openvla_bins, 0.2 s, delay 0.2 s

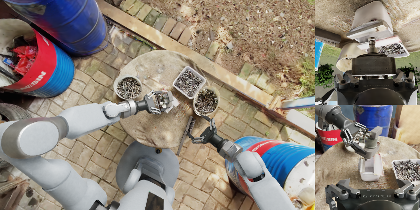R 166 83 844, -58 -49 65, 68 -73 5, 101. L 45 -26 896, 85 -21 48, -31 -94 14, 79. Camera 1047, -1 -7 -100

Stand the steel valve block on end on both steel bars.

128 128 128 128 128 128 254 129 130 129 136 128 135 143
